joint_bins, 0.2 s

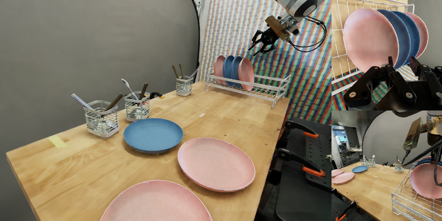R joints -39 12 -7 -123 65 151 -7, 495 -439 258, 63 -5 -77, 77 -4 63, 37. Camera 230 630 319, 59 -69 -42, -75 -66 3

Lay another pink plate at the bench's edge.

128 128 128 128 128 128 128 109
